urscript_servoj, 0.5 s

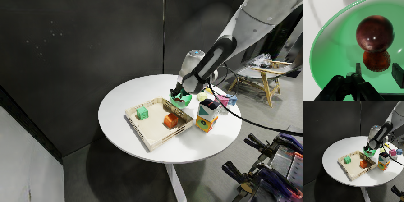R joints 7 49 -9 -103 -2 171 23, 721 -31 44, 33 -11 -94, 31 95 0, 54. Camera 277 484 476, 69 -45 -57, -57 -82 -4
servoj([0.1139, 0.8558, -0.1534, -1.7979, -0.0406, 2.9883, 0.3930])
rq_move(99)

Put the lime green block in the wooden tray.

servoj([0.0575, 0.6397, -0.1460, -1.8680, -0.0261, 2.7576, 0.3693])
